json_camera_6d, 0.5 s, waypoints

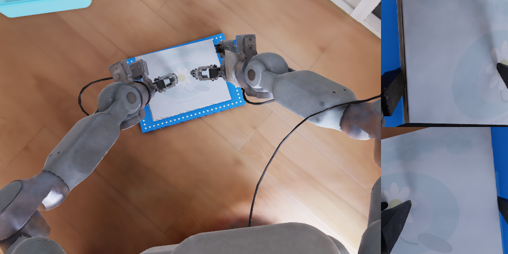R 44 -158 1452, -45 -11 89, 89 -16 43, 94. L -79 -123 1446, 28 -23 93, 88 -32 -35, 93. Camera 1438, 0 -18 -98
{"right": {"position": [0.044, -0.158, 1.452], "rotation": [-0.100, -0.981, -0.168, 0.887, -0.165, 0.431], "gripper": 0.094}, "left": {"position": [-0.079, -0.123, 1.446], "rotation": [-0.383, -0.917, -0.114, 0.880, -0.325, -0.346], "gripper": 0.093}}

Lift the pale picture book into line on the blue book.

{"right": {"position": [0.044, -0.158, 1.453], "rotation": [-0.100, -0.981, -0.167, 0.882, -0.165, 0.441], "gripper": 0.092}, "left": {"position": [-0.087, -0.122, 1.446], "rotation": [-0.383, -0.916, -0.116, 0.879, -0.324, -0.349], "gripper": 0.091}}
